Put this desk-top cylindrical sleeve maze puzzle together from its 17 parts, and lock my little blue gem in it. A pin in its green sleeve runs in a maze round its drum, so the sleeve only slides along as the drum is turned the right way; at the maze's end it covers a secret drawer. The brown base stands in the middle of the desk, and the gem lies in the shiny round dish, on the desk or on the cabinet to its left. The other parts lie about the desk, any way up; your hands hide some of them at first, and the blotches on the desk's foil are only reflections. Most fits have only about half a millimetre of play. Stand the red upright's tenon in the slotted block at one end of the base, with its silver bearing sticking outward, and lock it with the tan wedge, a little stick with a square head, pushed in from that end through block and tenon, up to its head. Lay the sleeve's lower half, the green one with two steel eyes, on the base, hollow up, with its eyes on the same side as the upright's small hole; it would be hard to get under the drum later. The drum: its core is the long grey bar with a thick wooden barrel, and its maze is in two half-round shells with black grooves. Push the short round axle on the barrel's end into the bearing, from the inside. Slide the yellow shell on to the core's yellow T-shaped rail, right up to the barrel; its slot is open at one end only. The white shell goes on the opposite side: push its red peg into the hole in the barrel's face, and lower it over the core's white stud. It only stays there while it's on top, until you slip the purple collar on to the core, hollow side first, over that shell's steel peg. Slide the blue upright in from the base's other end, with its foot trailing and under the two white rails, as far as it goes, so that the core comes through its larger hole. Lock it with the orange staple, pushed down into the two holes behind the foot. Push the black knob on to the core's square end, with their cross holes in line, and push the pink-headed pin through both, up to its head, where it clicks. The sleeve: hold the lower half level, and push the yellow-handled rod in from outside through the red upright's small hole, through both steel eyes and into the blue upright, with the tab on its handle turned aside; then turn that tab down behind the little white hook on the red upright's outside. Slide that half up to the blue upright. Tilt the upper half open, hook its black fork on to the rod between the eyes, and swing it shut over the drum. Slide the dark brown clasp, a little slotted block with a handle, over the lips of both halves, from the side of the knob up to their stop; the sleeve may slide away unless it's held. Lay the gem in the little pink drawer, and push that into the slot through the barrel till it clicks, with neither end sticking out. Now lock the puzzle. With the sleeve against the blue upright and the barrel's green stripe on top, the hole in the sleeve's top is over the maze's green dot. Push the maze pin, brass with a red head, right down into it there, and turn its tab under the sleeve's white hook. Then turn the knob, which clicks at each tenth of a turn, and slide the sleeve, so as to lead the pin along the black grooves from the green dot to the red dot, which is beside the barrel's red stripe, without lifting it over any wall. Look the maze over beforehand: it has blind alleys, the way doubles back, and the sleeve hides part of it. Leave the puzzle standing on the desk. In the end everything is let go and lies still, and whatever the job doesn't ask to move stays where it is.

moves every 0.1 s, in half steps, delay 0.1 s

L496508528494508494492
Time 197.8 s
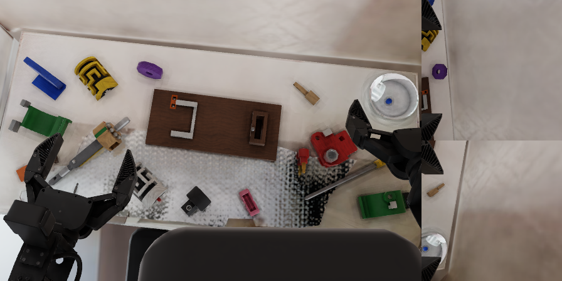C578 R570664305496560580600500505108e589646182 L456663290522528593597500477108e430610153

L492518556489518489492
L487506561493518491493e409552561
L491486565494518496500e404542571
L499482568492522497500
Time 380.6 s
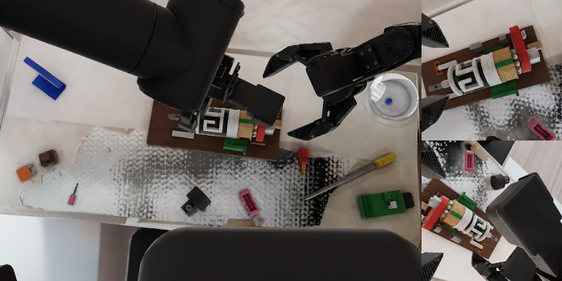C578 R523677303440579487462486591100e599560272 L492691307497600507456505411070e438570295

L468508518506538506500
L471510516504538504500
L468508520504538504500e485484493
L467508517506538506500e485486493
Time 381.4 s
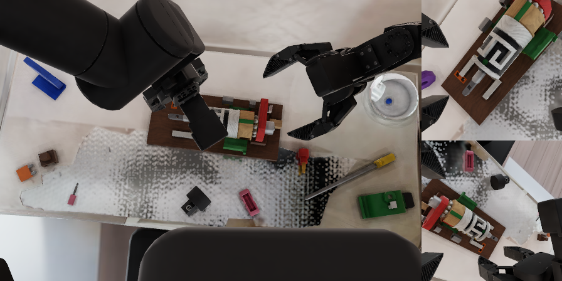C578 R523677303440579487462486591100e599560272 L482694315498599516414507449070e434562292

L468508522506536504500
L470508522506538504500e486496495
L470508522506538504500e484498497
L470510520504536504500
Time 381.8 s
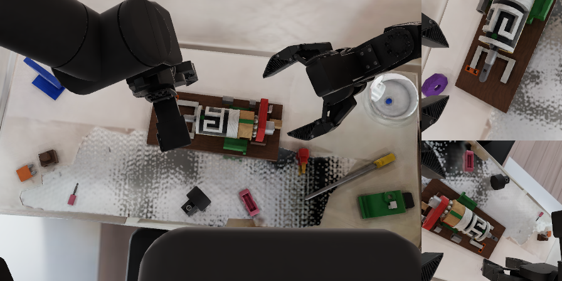C578 R523677303440579487462486591100e599560272 L477696319500598520403505476070e434559292

L470508522506536504500
L472508524506536504500
L472508518504534504500e490502497
L476506518504528504500e484506499
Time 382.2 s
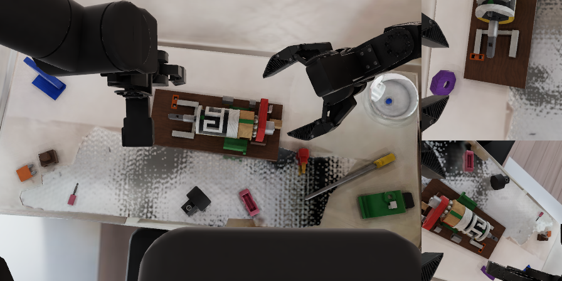C578 R523677303440579487462486591100e599560272 L472697323504597523400503503070e434558291

L481506513504522502500
L492506505502512500500
L490504505500510502500
L491504507502516502500
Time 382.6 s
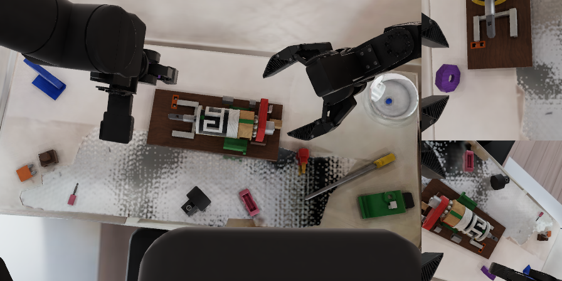C578 R523677303440579487462486591100e599560272 L469698325505597524402501517070e432559291

L487504511504518502500e486506499
L487504509502516502500e480508498
L491504507500512500500
L500502504500506500500
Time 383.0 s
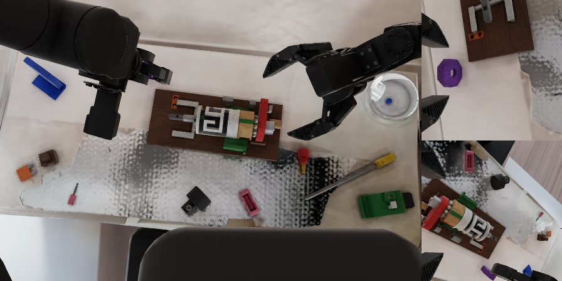C578 R523677303440579487462486591100e599560272 L466699327507597525404499529070e430559291

hold
hold
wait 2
L498522502
L498540506
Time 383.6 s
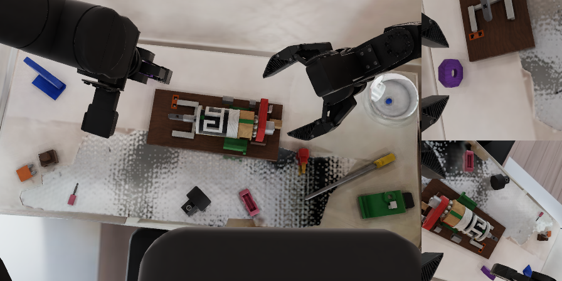C578 R523677303440579487462486591100e599560272 L466699328507597525405499530070e430560291

L500544506500500498500
L500528504
L500522502e490524503
L502520504e490526503
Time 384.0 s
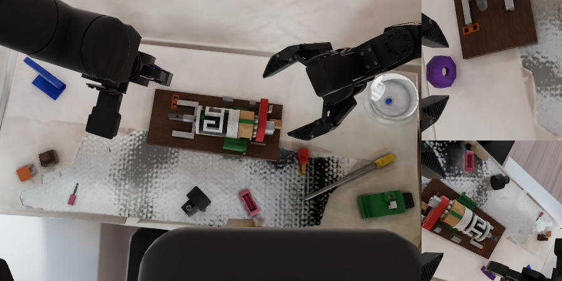C578 R523677303440579487462486591100e599560272 L466706329508596525405500530070e431566293

L502520502
L502512502
L502512502
L504512504
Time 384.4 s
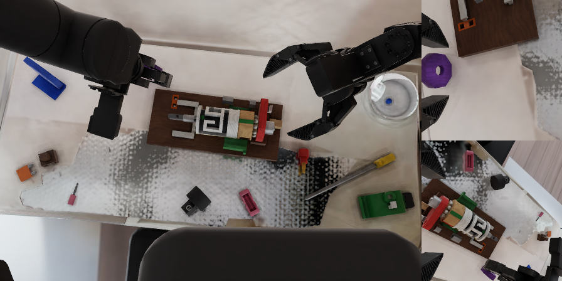C578 R523677303440579487462486591100e599560272 L465709329507596525405499530070e430569293

L506514504
L506514504
L506510502e490516499
L504504500e488510499
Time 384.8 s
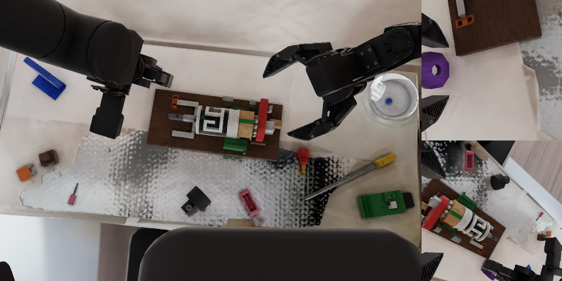C578 R523677303440579487462486591100e599560272 L466712330507596525405499530070e431572294

hold
L504500500500500498460
L502500500500500498460
L502500500500500500460
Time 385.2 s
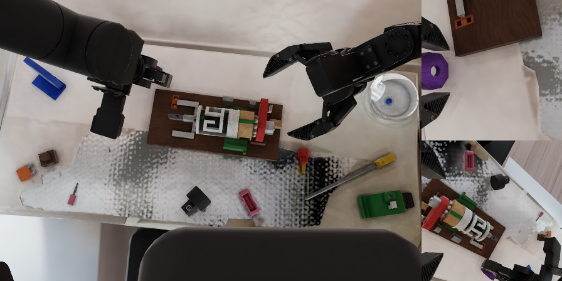C578 R523677303440579487462486591100e599560272 L466712330508596525405500530056e430573294

L502498500500500500460
L504498500500500500460
L502500500500500500460
hold
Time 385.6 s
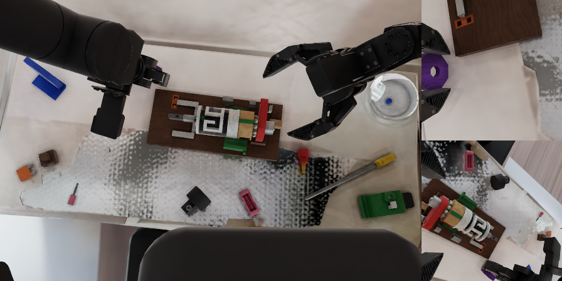C578 R523677303440579487462486591100e599560272 L466712330507596525405500530051e428570293

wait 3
L500454498
L500410494
L485408487502514494490
L470434472505528490490
L453466458503532492490
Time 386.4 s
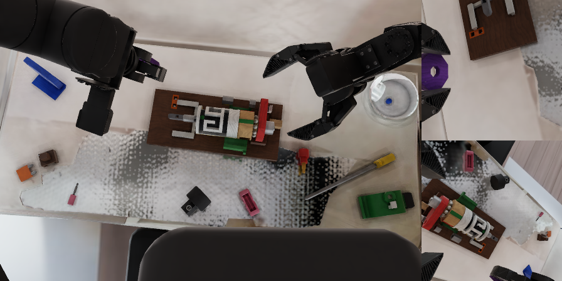C578 R523677303440579487462486591100e599560272 L465699328512596526407502537051e424561289

L457478456503534492490
L457486458505534492490
L457486458505532492490
L463488461503532492490
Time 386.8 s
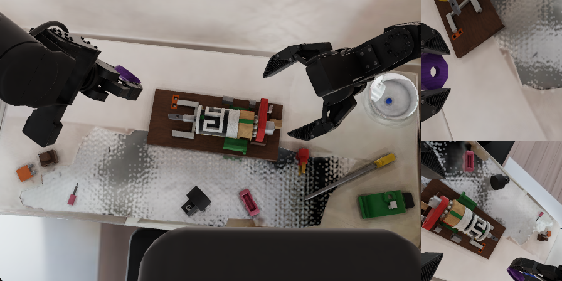C578 R523677303440579487462486591100e599560272 L457694319524594524420505560051e414555283

L471490464503534492490
L484494471502534496490
L492496473502534498490
L510498479502536500490
